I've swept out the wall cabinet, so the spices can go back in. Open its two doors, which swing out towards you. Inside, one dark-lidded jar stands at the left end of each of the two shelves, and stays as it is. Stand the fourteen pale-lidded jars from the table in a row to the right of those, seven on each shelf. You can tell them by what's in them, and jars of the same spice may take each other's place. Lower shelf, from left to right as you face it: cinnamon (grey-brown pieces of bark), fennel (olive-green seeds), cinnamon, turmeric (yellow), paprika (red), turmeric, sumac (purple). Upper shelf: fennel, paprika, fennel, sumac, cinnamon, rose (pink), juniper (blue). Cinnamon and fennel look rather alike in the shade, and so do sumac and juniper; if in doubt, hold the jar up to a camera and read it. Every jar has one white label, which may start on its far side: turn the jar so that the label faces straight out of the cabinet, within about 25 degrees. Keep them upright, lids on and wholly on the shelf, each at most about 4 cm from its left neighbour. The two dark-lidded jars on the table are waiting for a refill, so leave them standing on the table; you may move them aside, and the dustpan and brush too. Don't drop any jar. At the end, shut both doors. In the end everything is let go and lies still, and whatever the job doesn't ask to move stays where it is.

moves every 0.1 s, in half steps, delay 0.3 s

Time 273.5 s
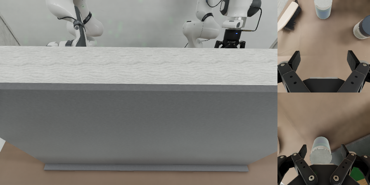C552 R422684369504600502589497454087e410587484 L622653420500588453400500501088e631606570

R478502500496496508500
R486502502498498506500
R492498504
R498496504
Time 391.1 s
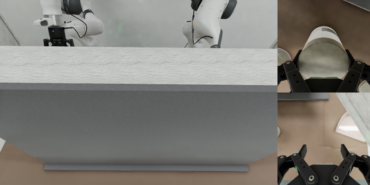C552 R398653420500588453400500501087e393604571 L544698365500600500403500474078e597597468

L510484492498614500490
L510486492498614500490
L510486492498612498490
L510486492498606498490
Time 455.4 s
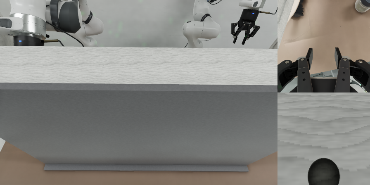C552 R421598320500560420400500500087e412586486 L644639445489590459403498523045e632623582

R500464564 L668474503486556504500
R499452580 L672480485486558506500
R499452608504502504500 L672486463486558510500
R497456630506502504500 L670490449488558510500
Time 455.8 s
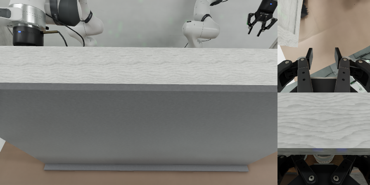C552 R422593325501559420400501500087e411584491 L666633455477587457411499546045e640627582

R497484654508504504500 L652486431490556512500
R495510668512504504500 L633482419490554512500
R491534680512504504500 L595472405490550514500
R485544684512502504500 L565464396490548516500
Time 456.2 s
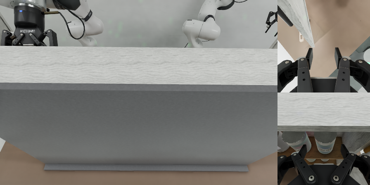C552 R423585341502561421400502498087e409581505 L691632451455579458432500573045e662629568

R473548686512500504500 L523456390490544518500
R465548686512500504500 L499454386490538518500
R453546682510496504500 L485458402492528514500
R447544678508492506500 L481464418494520510500
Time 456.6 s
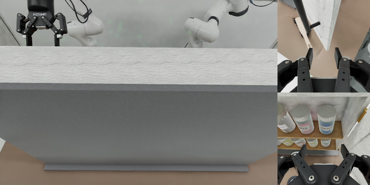C552 R423588363503566425400502497087e405581524 L700629440439572466450499587045e677629549

R435544674508488506500 L492476452498512506500
R427544671506484504500 L504486480
R419544665506480502500 L512494496
R415542659506478500500 L516498500
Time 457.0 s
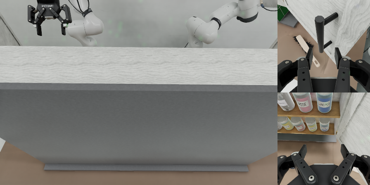C552 R418594389504570429400501495087e400587547 L696624425428564473464500593045e685629531

R409540651504474500500 L514500498
R405538645502472498500 L510502496
R395538637502470498500 L506502494
R389536631500468500500 L504500494
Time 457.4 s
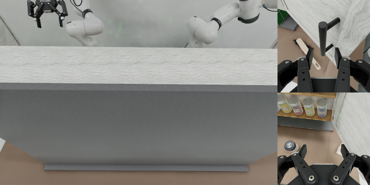C552 R405602416510575434401500485087e392602567 L696623424426563474466499594045e685628528

R379536621500468500500 L502498496
R369534613498468502500
R361536603498466502500
R353532597498466502500
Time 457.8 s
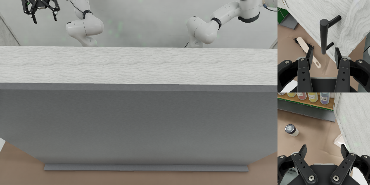C552 R389608436521576439405502469087e386617579 L697623423428564474466499594045e684627527

R341528585498462502500
R333526573498458502500
R328524545496452500500
R326524521496450498500e384500431
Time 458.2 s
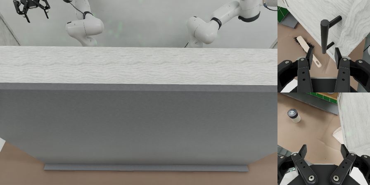C552 R373615450531576443411501454087e380628584 L697623423428565474466499594045e684626527

R338520481496448494500e367484401
R348518449496448494500
R367512403498450494500
R381506369498450496500
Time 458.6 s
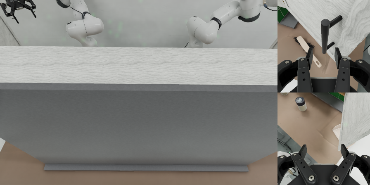C552 R352620459546573450427500432087e368634580 L697623423428565474466499594045e684626527

R403498351500456496500
R419494347502462498500
R433490372504474500500
R441488398504482502500
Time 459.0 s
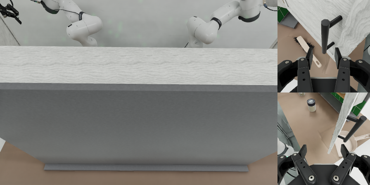C552 R338624446565565461450499413087e348634562 L697623423428565474466499594045e684626527

R448486446504494506500
R450488480504502508500
R454490504504506510500
R458494512504508510500
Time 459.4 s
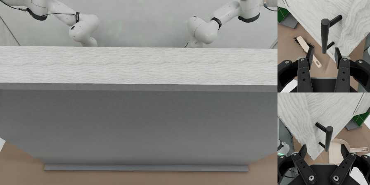C552 R334625425575561474467500406087e336631537 L697623423428564474466499594045e684626527

R464496510504508510500
R468498506504506510500
R474498502504506510500
R480502498504504508500
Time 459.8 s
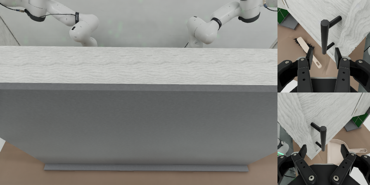C552 R332623423575560474468500405087e336630532 L697622423427564474466500594045e684626527

R488504496504502506500
R494506496
R498504498
hold
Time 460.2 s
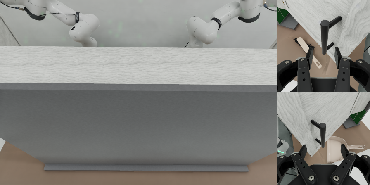C552 R329623424572564473465500406087e337627532 L697622423427564474466500594045e684626527

hold
hold
hold
hold
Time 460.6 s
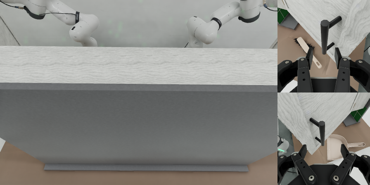C552 R328623424571565474465501406087e337626531 L697622423427564474466500594045e684626527

hold
hold
hold
hold
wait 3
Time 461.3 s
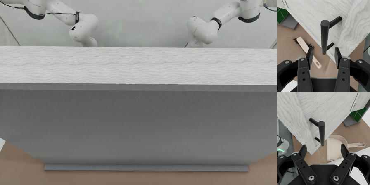C552 R328623424572565474466501406087e337626531 L697622423427564474466499594045e684626527

R504496500
R504496500
hold
hold
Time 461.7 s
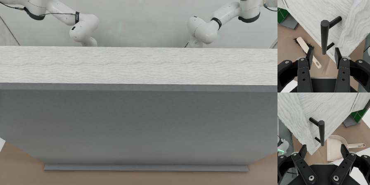C552 R328623424572564474466500406087e337627531 L697622423427564474466499594045e684626527

hold
hold
hold
R500502500502502500460
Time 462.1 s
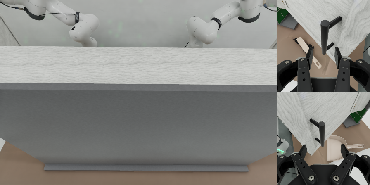C552 R328623424572564474466500406087e337627531 L697622423427564474466499594045e684626527

R502502500502502500460
R502502500500502500460
R502502500500500500472
R502502500500500500487
hold
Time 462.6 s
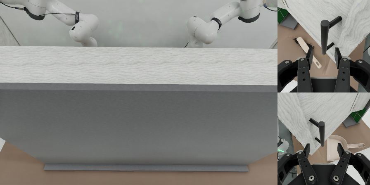C552 R328623424572564474466500406065e337627531 L697623423427564474466499594045e684626527

hold
hold
hold
hold
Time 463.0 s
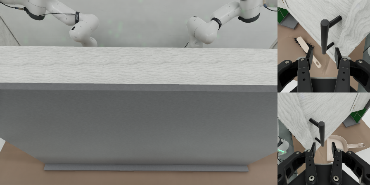C552 R328623424572564474466501406044e337627531 L697623423427564474466499594045e684626527

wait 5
R512510496 L486512494
R528522492 L474524488
R540532488 L462534484
R548538486 L454540482
R550540486 L452542482
R548540486 L454542484
R532530490 L468530488
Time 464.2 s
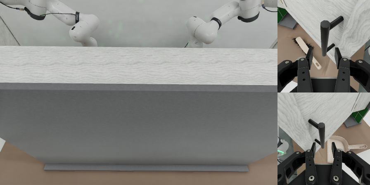C552 R333627422572564475466501406044e337628533 L693626421428565475467499594045e684627530

R518518494 L482518492
R504508498 L494508496
R498504498 L502504496
R496502498 L502502496
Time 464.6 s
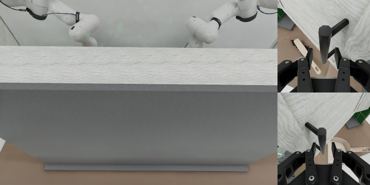C552 R339631421572565475466501406044e337630537 L687631420428565476467499594045e684629533

R498502498 L502502496
hold
hold
hold
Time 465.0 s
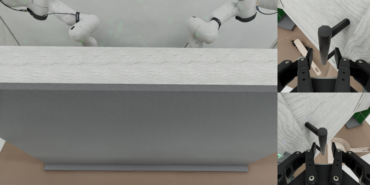C552 R339632421572564474466500406044e337631538 L687631420428564474466499594045e684630534

hold
hold
R498500498500500500460 L500500498500500498460
R498500498500500500460 L500500498500500498460
R498500498500500500460 L500500498500500498460
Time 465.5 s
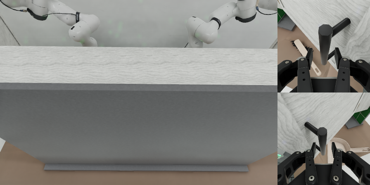C552 R339632421572564474465500406044e337631538 L687632420427564474466499594045e685630534

R500500498500500500470 L500500500500500500472
R500500498500500500483 L500500498500500500484
R500500498500500500483 L500500498500500500484
R500500498500500500483 L500500498500500500484
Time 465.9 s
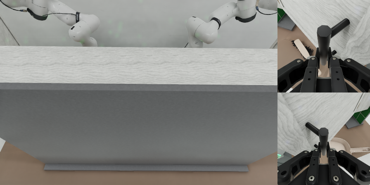C552 R339632421572564474465500406016e337631538 L687632420428564474466500594016e684630535

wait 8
R522500512500504500490 L476500512500498500490
R546500526 L452500526500494500490
R588500547500510500490 L412500549500490500490
R624500567498512498490 L374500567500488500490
R657500577498514498490 L345500575498488502490
R677498579498512496490 L327498577498488504490
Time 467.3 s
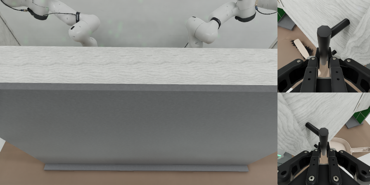C552 R340632422571565473464501407016e338632541 L685632421429565473464499593016e683630538

R688498571498512492490 L316498567496488508490
R694498561498510490490e579520613 L310498559496488510490
R696498547496508488490e579514597 L310498545496490512490
R694498537496508488490 L308498535496490512490
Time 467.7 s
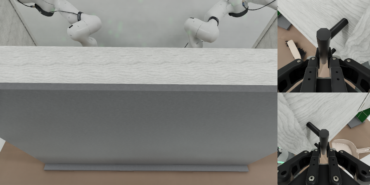C552 R357632431566567466455499411016e345634557 L669632430434568468456500590016e676631555

R692498523498508488490 L308498521496490514490e434520570
R692498513498510488490 L310498511496490514490e436512560
R690498499498510488490e552490538 L316498499496490512490
R686496489498510486490e546480526 L324500489496488510490
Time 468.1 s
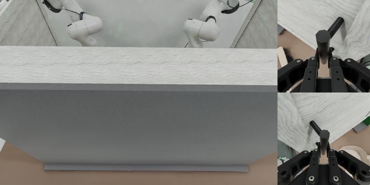C552 R381632438562568461448498414017e356635571 L645631437438569462449501586017e665634569

R676498477498512488490 L330500477496486510490
R666498469500512488490 L334500469496486512490e470472506
R660498459502512490490 L340500459498486512490e476454492
R658498451504510492490 L346500451500486510490
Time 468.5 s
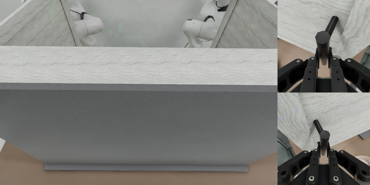C552 R411631438560566455442497419017e363634577 L615631437440568457443502582017e656633576

R658498439506510492490 L352502441502488508490
R660498429506508494490 L350502433506490506490
R655498419508508494490 L351502421508492506490
R653498409508508496490 L351502411508492504490
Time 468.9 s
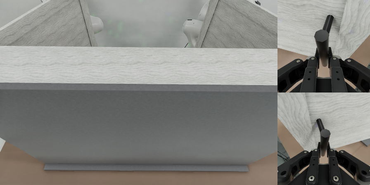C552 R430631434557564448435496424017e365629576 L595631433443564449436504577017e653630576

R647498399510508498490 L355502399508492504490
R643498389510510498490 L359502391510490502490
R639498377512510500490 L365504381510490502490
R637498367510510500490 L369504371510488502490
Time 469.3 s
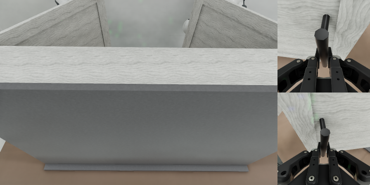C552 R451631424554562443429497429017e368613566 L575631423446562444430504572017e651616568

R631498355510512500490 L375504361510488502490
R627498345510512498490 L379504351510488502490
R617498335508514498490 L389504341510488502490
R609498327508514498490 L395506333508486502490
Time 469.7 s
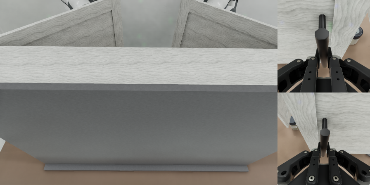C552 R468631410550562440425497434016e378595549 L557631409449562440426503567016e642597551

R599498319506516496490 L405506325508484502490
R589500313506516498490 L415506317506484502490
R577500307504518498490 L427506313504484500490
R567500302502518498490 L435508306504484500490
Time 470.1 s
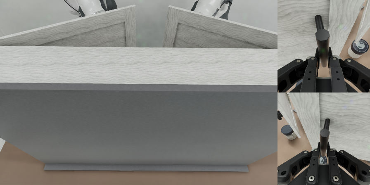C552 R484631390546564438421499439017e396583528 L541630389453563438421502561017e626585530

R555500316502516498490 L449508322502484500490
R543500332500514500490 L459508338502486500490
R529500362500512500490 L473508368502488500490
R521502386500510502490 L481510392502492498490
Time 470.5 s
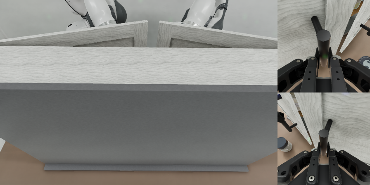C552 R493631371543564436417500445017e409580512 L533630371457564436417500556017e614581514

R513502406500508502490 L487510412502492498490
R511502416502506502490 L491510424502494498490
R509502422 L494510430502494498490
R507502422 L496510432
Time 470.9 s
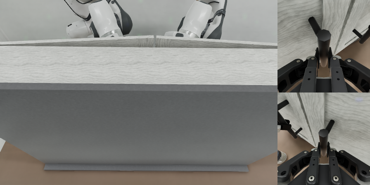C552 R497631355539563433414501450017e417582499 L528630355460563434414500552017e606583500

R507502424502506502490 L496510434
R505502424 L496510434
R505502428 L498510436502496498490
R504502430 L498510440
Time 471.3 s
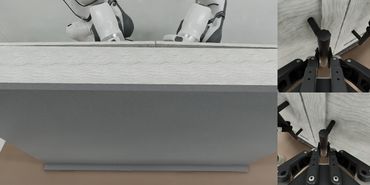C552 R498631350538564433413500451017e420584495 L528630350461563433414500550017e604584496

R504502438 L498510446
R500500500500500500490 L500500500500500500490
hold
L502500500
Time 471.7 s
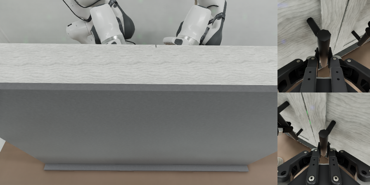C552 R498631348538564433413500451017e421584493 L527630348461564433413500550017e603584494

hold
R500500500500500500527 L502500500500500500528
R500500500500500500527 L502500500500500500528
R500500500500500500527 L502500500500500500528
R494508498502500500521 L510512498504498498519
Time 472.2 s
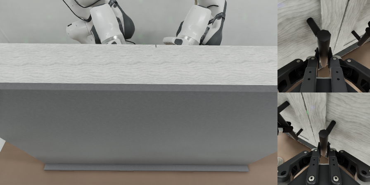C552 R498631348538564433413500451017e421584493 L527630348461564433413500550017e603584494

R484524490504502502509 L520526490506496498507
R478536484506504504500 L526536484506496496500
R478538484506504504500 L526538484506496496500
R480534484506504504500 L522534484506496496500
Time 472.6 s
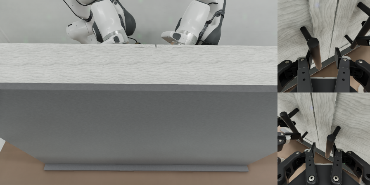C552 R501626350540562432414500449044e420584494 L524625350459561432414500552045e603584496

R486524484 L516526486
R494512488 L508514488
R500502494 L502504492
R504494496 L498498494
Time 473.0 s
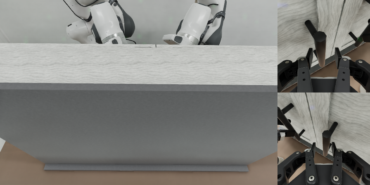C552 R498630348538564433413500451044e420584493 L527629349461563433413500550045e603584495

R504492498 L498494496
R504492498 L498494496
R494480512 L506482512
R486468528 L516470528
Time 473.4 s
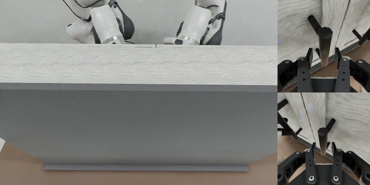C552 R497631348537565434413500451044e421584493 L528631348462564433413500550045e603584494

R472454552 L528454552
R459440576 L543440576
R443430604 L559430606
R431430626 L571428628
